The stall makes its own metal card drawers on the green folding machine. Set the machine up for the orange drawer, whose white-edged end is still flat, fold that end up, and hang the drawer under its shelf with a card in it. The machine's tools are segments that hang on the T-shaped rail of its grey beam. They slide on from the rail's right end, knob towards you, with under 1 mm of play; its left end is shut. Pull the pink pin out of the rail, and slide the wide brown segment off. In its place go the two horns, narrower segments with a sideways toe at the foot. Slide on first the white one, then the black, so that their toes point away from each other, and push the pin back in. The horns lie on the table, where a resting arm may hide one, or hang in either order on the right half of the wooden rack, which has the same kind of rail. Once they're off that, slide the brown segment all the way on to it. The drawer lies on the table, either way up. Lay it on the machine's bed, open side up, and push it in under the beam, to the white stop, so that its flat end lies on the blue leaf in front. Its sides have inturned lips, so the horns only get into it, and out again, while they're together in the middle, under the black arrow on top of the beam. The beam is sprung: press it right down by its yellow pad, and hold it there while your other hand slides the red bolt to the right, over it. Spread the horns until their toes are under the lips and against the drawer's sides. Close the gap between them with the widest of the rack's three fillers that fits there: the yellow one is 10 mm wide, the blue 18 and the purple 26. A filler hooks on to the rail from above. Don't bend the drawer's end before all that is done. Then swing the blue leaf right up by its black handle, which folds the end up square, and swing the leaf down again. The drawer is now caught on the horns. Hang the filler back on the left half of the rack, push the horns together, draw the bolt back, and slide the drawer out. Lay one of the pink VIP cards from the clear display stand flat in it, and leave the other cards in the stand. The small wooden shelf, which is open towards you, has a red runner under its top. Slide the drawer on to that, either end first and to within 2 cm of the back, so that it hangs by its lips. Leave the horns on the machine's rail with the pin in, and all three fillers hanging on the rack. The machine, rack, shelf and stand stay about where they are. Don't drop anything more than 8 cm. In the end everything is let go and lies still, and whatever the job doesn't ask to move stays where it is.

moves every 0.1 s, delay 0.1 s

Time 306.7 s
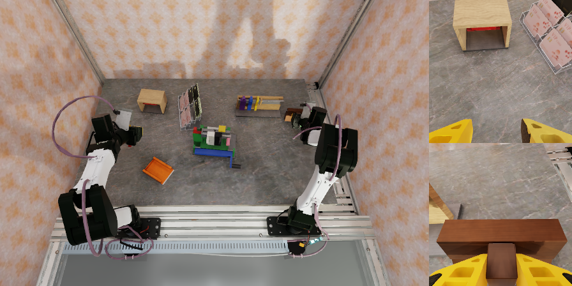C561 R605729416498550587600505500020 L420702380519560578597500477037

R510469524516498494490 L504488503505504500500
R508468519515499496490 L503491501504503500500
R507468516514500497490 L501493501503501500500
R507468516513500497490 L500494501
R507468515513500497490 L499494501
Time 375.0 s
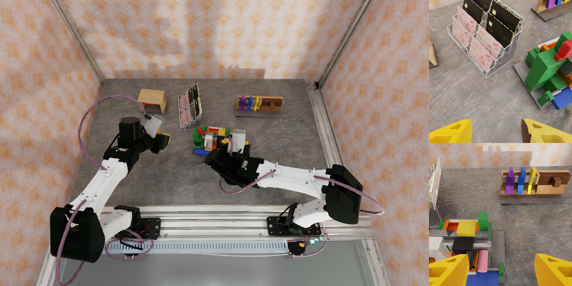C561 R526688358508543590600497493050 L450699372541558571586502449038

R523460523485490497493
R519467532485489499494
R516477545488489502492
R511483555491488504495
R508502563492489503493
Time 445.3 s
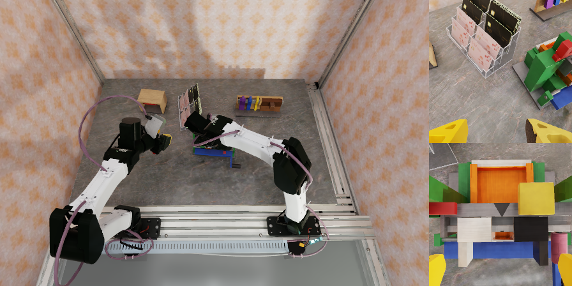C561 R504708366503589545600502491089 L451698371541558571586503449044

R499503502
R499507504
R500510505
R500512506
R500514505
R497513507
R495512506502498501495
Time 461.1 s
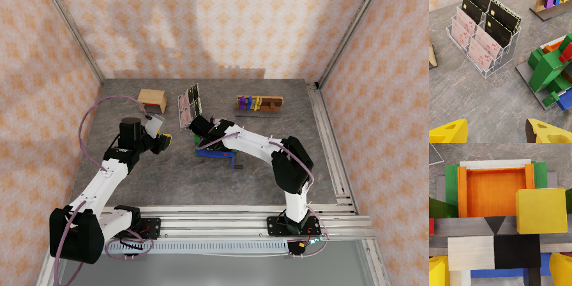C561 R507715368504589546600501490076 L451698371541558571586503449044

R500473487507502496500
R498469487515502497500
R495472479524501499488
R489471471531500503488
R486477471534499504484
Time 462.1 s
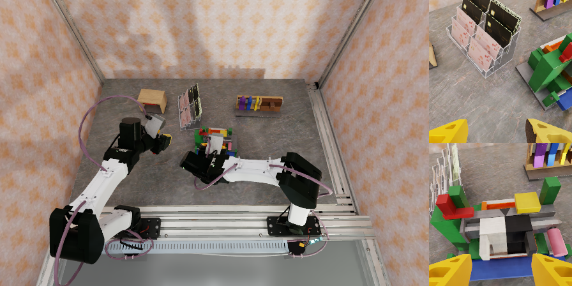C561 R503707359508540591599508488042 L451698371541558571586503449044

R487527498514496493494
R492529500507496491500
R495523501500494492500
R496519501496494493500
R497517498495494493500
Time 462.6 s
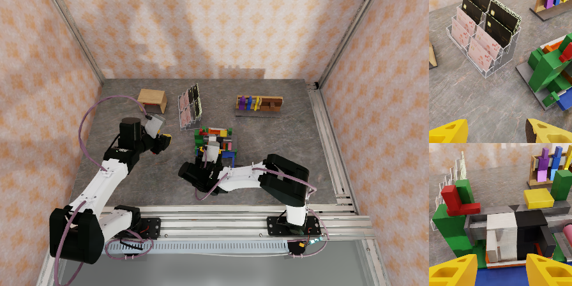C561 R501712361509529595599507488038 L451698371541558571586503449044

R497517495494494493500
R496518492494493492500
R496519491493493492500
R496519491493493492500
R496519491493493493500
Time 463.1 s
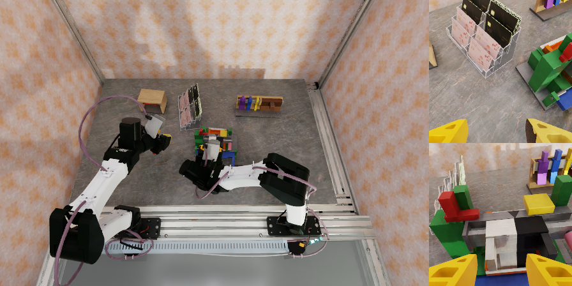C561 R502712362509529595599506488038 L451698371541558571586503449044

R496517492494494494500
R496514494495495495500
R497508496497497497500
R498504496498498498500
R499501497
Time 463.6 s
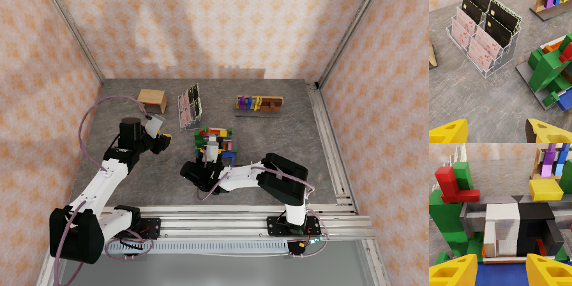C561 R501716361507534594600501493038 L451698371541558571586503449044

R500501498
hold
R502500499
hold
hold
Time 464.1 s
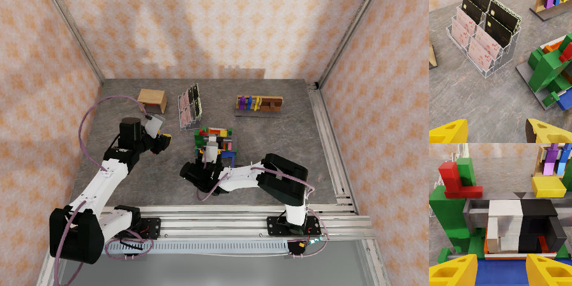C561 R501717361506534594600500493038 L451698371541558571586503449044

hold
hold
hold
R506493493501501499500 L504490507506494497495
R511487486502502497500 L507481515511488493495
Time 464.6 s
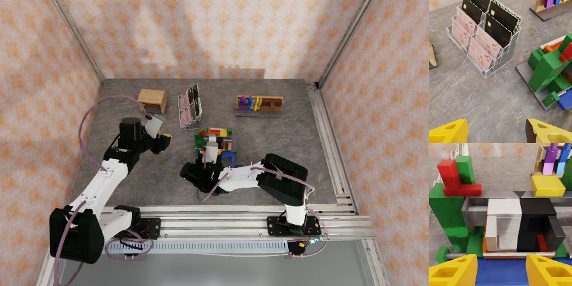C561 R501717360506535594600499494038 L451698371540557571586503449042

R518483483502501499500 L520478514515483487500
R524477484502501502500 L530479510516479482500
R536471488501498506500 L541486503515479478500
R541470491499496509500 L544487501514478475500
R547473493496491507500 L543492500511480476495
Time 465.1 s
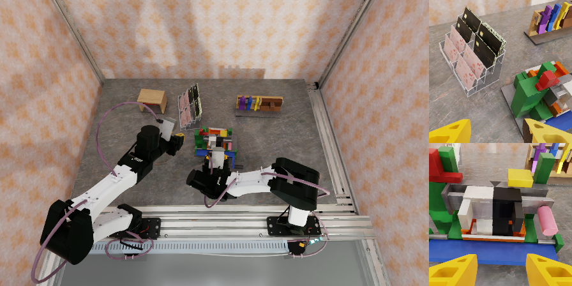C561 R513714352505537593600493497038 L469698370539542582591495459040

R543475495494488506500 L540498499508483479495
R542481498492485502500 L532499505506487484500
R539487498490481499500 L526499511505491487500
R535490498488479499500 L512505515502493494500
R532491497487477499500 L504507514499495498500
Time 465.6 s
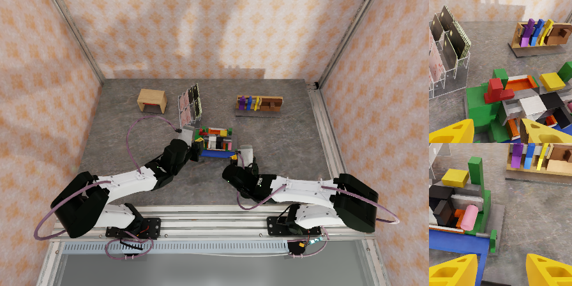C561 R535709351493547588599495511038 L483706369537538585593485466035

R525490498488476500500 L502497511501496498500
R520491498489476501500 L502490509502496496500
R514491500491476502500 L502488508503497496500
R510488501493477503500 L501489507503497496500
R507484505495479504500 L501489507503497497500
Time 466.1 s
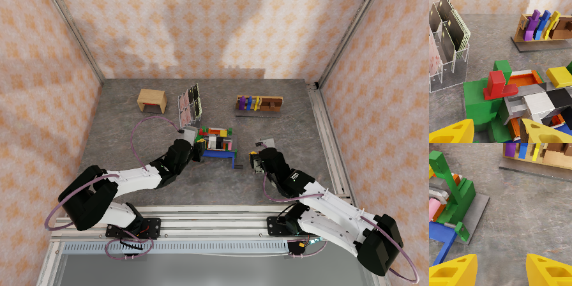C561 R551707354480560577597498526038 L484708370536540584593485467035

R504479508498482505500 L501489507503497497500
R502470514504488505500 L501490507503497497500
R502467518508493505500 L500492505502498498500
R498471515509494504500 L499496503
R496474512509495504500 L499498501
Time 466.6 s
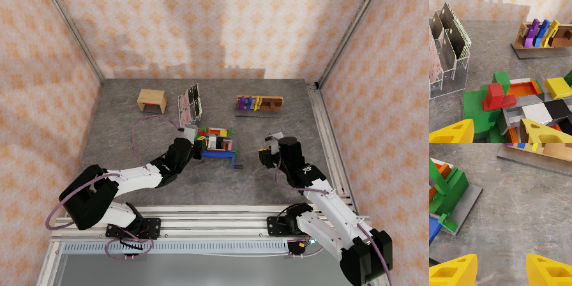C561 R558706357475565572595501532038 L485705371535537586594484469035

R492474509509495504500
R492474509509496505500
R493474510509497505500
R493474510509497505500
R494476509508498504500
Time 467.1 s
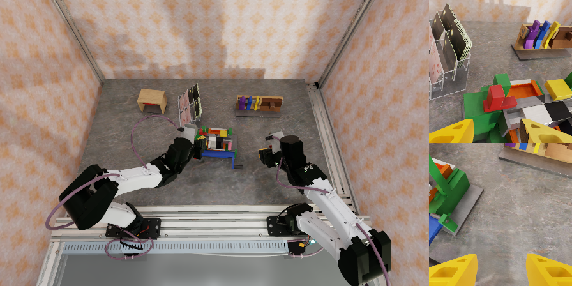C561 R557705357472564572594501535038 L484705372535537586594484469035

R496480508507499503500
R498486506506499502500
R499492503504500502500
R500495501
R500498500
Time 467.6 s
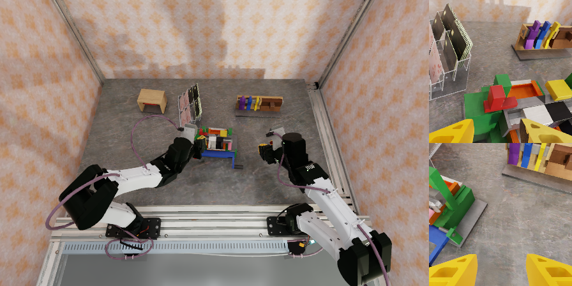C561 R556700359469558575593502537038 L484705372535537586594484469035

hold
R500502499
R500503499
R500503499
R500503499
R501503499
R501503499
R500503499
R500503499
R501503499 L504501505500500499500
R501503500 L507501509501501497500
R501503499 L509504513501501498494
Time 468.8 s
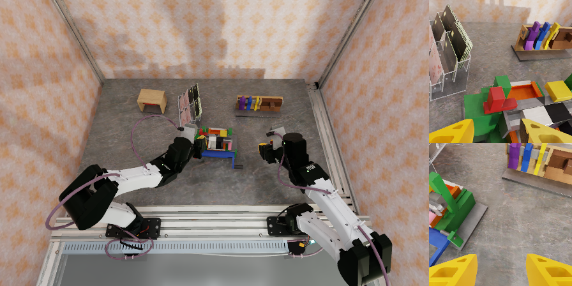C561 R556699359469558576593502537038 L485704373535536587594483470035

R500502499 L509509513500501499494
R501502500 L510509512
L510507511
L505505507500503499495
L500504503500503500495
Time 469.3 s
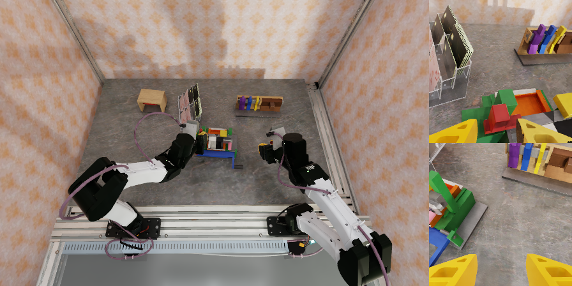C561 R556699359469558576593502536038 L486707377533536587594483471027

L497503501501503500500
L495502499501503500500
L495502499
L493503498
L489503498
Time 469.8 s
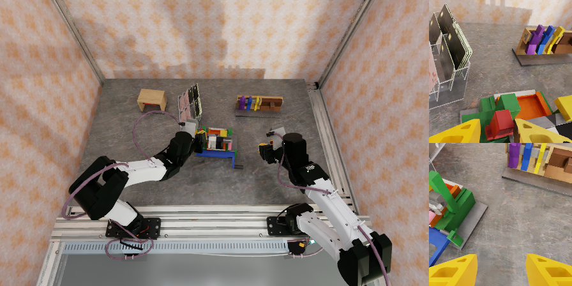C561 R556699359469558576593502536038 L486707378536537586593481469025

L489503498
L487504499
L485505500501498502500
L485506500501497502500
L485506500501497502500
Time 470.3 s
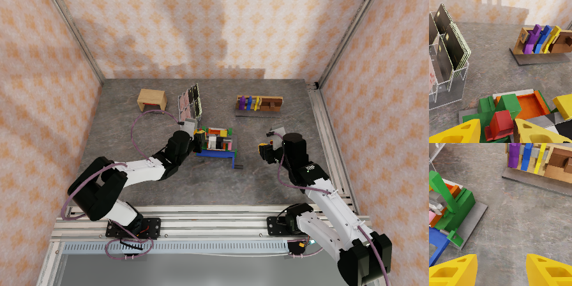C561 R556699359469558576593502536038 L485706378539537585592479467025

L486506500501496502500
L486506500501496503500
L486506500501496503500
L486506500501496503500
L488505500501497503500
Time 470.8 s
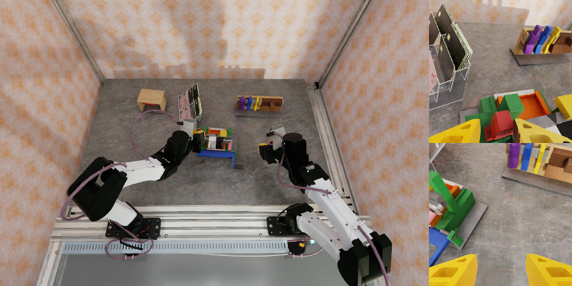C561 R556699359469558576593502536038 L483706379538536585592479467025

L491505500501497503500
L494505499500498503500
L496505499
L500504499
L500504499
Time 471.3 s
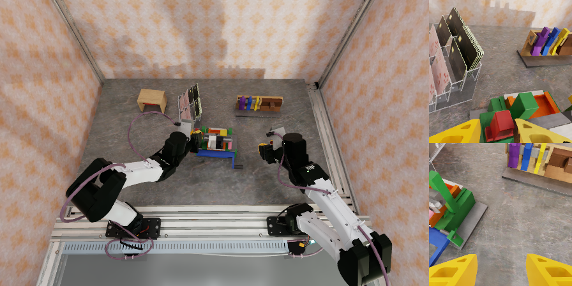C561 R556699359469558576593502536038 L481707379536535587593482469025

L500504499
L500504499
L500503499
L500503499
L500503499
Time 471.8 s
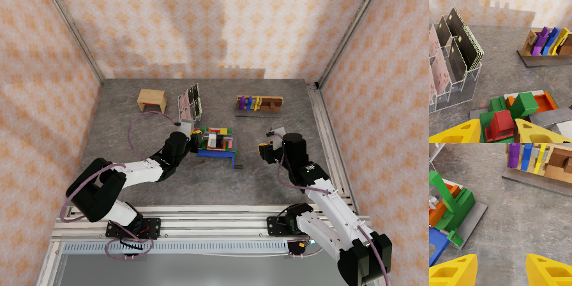C561 R556700359469558575593502536038 L481707379536535587593482469025

L500503499
L500503499
L500503499
L500503499
L500503499
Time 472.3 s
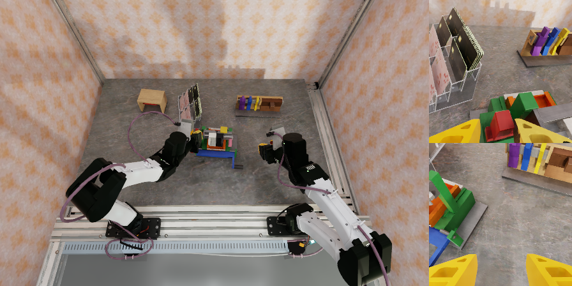C561 R556700359469558575593502536038 L481707379536535587593482469025

L500503499
L500503499
L495508491497498504500
L489513483494495507500
L483509474495492507507
L480502470498489505507
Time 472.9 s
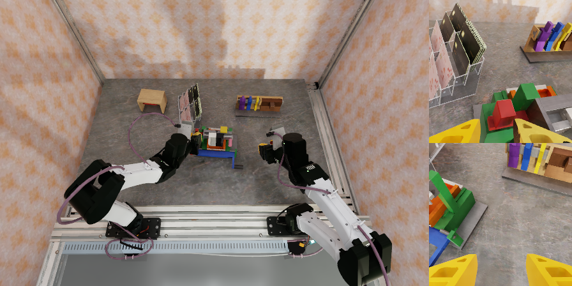C561 R556700359469558575593502536038 L477710375527541587596488475028

L496497465504488502518
L509498463507487501514
L523506462507487503526
L529509465507486504519
L537514473506487504526
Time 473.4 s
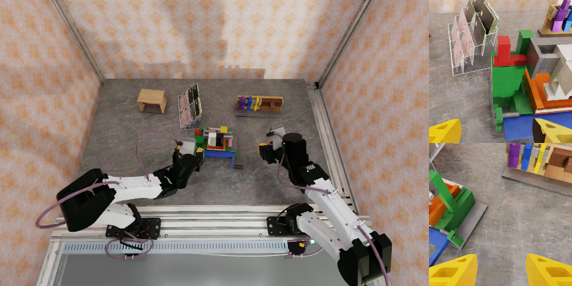C561 R556700359469558575593502536038 L480714358511540591599504486064

L546510481506489502518
L550504493505492496520
L551503499503495494512
L542504512501498490506
L538506521500502488500
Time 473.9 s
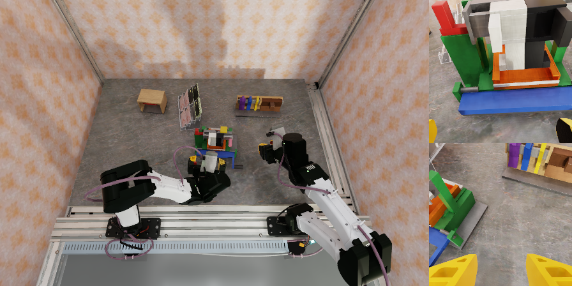C561 R556700359469558575593502536038 L496720354500535594599512495092

L524507520499502489500
L518505519499502491500
L520499512499504491500
L523498506499505491500
L524498503499506491500
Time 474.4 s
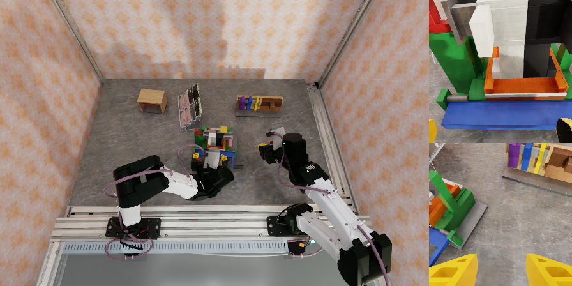C561 R556700359469558575593502536038 L495722359498534594599511498092

L523498503498505492500
L522499503498505492500
L522499502498505492500
L518500502498505493500
L512500501499503495500
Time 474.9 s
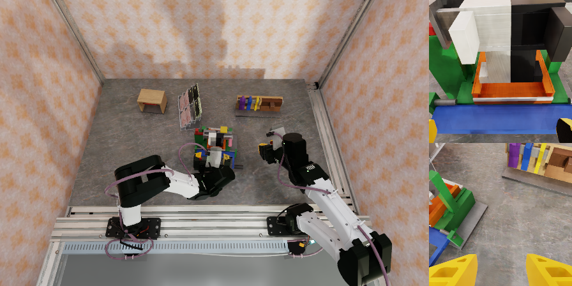C561 R556700359469558575593502536038 L499722360502535594600506495092

L507499500500502497500
L504499500
hold
hold
hold
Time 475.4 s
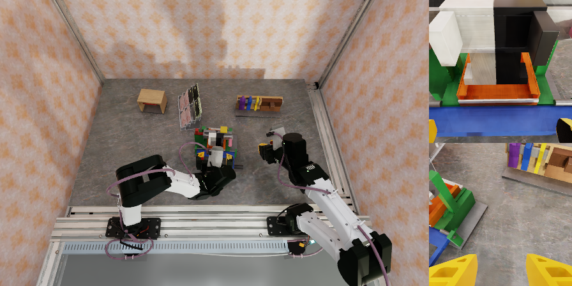C561 R556700359469558575593502536038 L501722360505536593600503493092

hold
L501501505500500500500
L504503510500501499500
L504505514
L503506517499500498500
L502504516
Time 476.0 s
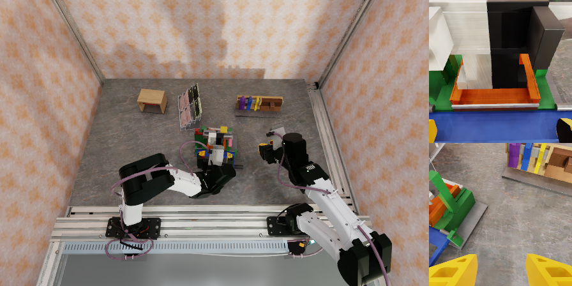C561 R556700359469558575593502536038 L502724363505536593600503493092

L503502515
L502501510
L501501509
L501501509
L501501510
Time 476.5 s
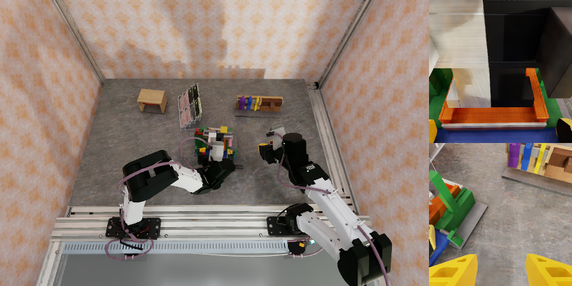C561 R556700359469558575593502536038 L503725367506536593600502493092

L500501510
L499501510500500501500
L499501508
L500500506
L500500504
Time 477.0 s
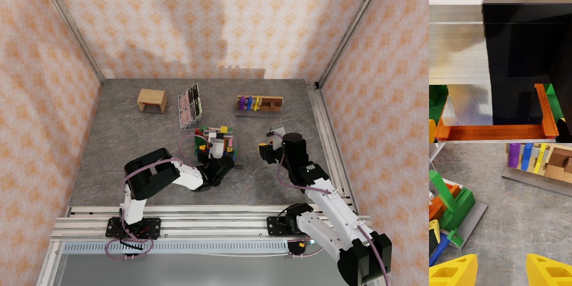C561 R556700359469558575593502536038 L502726370505536593600503493092

L500500504
L500500504
L500500504
L501500504
L501500503
